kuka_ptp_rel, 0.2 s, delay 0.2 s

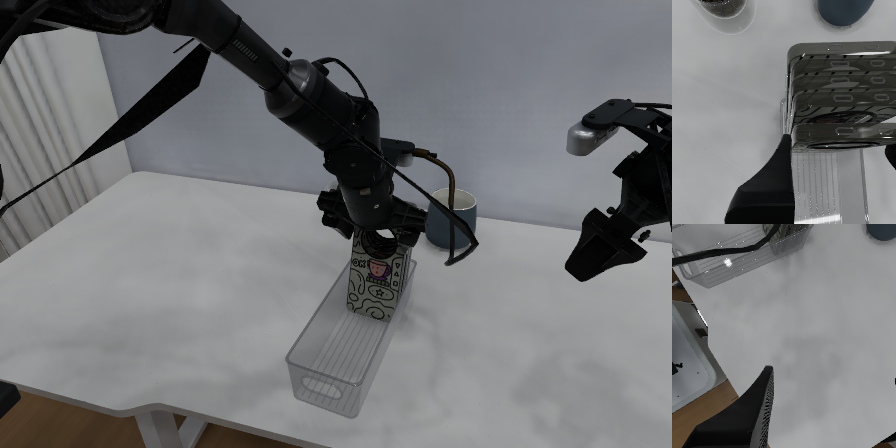R joints -4 90 -48 27 44 -81, 301 -254 236, 19 31 -93, 86 -52 0, 98. L joints -44 130 -84 43 29 -72, 397 -9 141, 49 -8 -87, -15 -99 1, 79. Camera -158 -91 516, 82 21 -54, 25 -97 0

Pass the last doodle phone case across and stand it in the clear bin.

L: PTP_REL {A1 -0.08, A2 0.07, A3 -0.01, A4 0.42, A5 0.01, A6 -0.11}
L: GRIP(98.4)
